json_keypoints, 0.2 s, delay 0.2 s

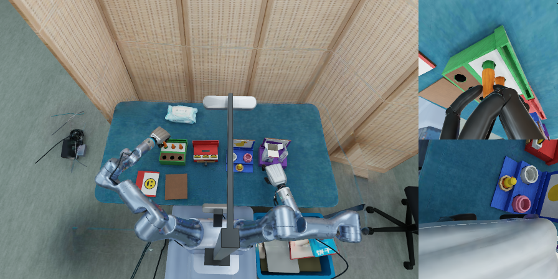R 303 -246 170, 23 44 -87, 89 27 38, 31, tips -8 96 115, -25 121 141, -25 80 84, -39 82 69, -57 80 62. L 496 307 106, -19 -31 -93, 86 -51 0, 15, tips 24 95 109, 55 108 136, 46 80 85, 53 84 62, 67 80 48. Camera -134 30 1366, 47 1 -88, 3 -100 0
{"right": {"points": [274.8, -299.0, 274.6, 280.1, -253.2, 160.8, 325.5, -239.2, 180.1], "thumb": [-8.0, 96.5, 115.4], "index": [-24.9, 121.0, 141.3], "middle": [-24.6, 80.2, 83.5], "ring": [-39.3, 82.2, 69.3], "little": [-56.7, 79.8, 61.6]}, "left": {"points": [518.8, 344.2, 217.7, 511.3, 298.4, 105.7, 481.5, 316.0, 105.8], "thumb": [23.7, 95.2, 109.3], "index": [54.6, 108.4, 136.4], "middle": [46.2, 79.8, 84.6], "ring": [53.2, 84.4, 62.1], "little": [66.8, 80.3, 48.2]}}

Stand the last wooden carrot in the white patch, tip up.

{"right": {"points": [274.7, -298.9, 274.6, 277.3, -254.0, 159.7, 328.2, -238.3, 181.3], "thumb": [-7.8, 96.8, 114.7], "index": [-24.9, 120.1, 141.0], "ring": [-39.2, 82.2, 69.3]}, "left": {"points": [518.3, 344.2, 205.6, 505.6, 301.2, 93.7, 485.3, 313.1, 93.9], "thumb": [23.7, 95.2, 109.5], "index": [54.6, 108.3, 136.4]}}
